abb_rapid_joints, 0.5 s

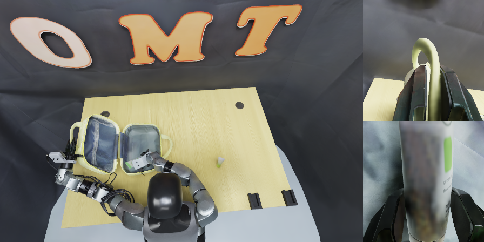R joints -91 8 72 52 3 25 39, 333 153 44, 32 45 -83, 81 32 49, 37. L joints -59 57 67 46 6 27 -70, 345 443 292, 97 -10 20, -14 -97 20, 9. Camera -84 -29 1156, 50 -3 -86, -5 -100 1
T_ROB_R: MoveAbsJ [-91.2,8.0,71.9,52.2,2.5,25.1,38.9], vmax, fine, tool0;
T_ROB_R: g_MoveTo 36.9;
T_ROB_L: MoveAbsJ [-58.6,57.3,67.3,45.5,5.7,27.2,-70.3], vmax, fine, tool0;
T_ROB_L: g_MoveTo 9.1;

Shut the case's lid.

T_ROB_R: MoveAbsJ [-91.6,8.4,71.9,53.4,2.6,24.3,38.9], vmax, fine, tool0;
T_ROB_R: g_MoveTo 65.0;
T_ROB_L: MoveAbsJ [-57.3,52.1,64.3,28.7,6.5,34.6,-70.8], vmax, fine, tool0;
T_ROB_L: g_MoveTo 4.0;
